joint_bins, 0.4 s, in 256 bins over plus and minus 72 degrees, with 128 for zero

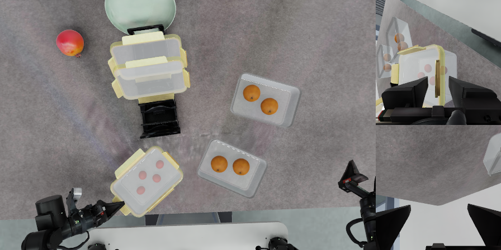R joints -38 65 50 -30 -12 5, 280 -471 177, 68 -26 -68, 52 82 21, 92. L joints 9 68 36 -57 49 -22, 183 197 88, 12 -75 -65, -47 54 -70, 35. Camera 447 -16 856, -4 0 -100, -3 -100 0

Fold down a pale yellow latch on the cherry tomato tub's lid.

128 128 128 128 128 128 255 133 128 143 106 126 134 254
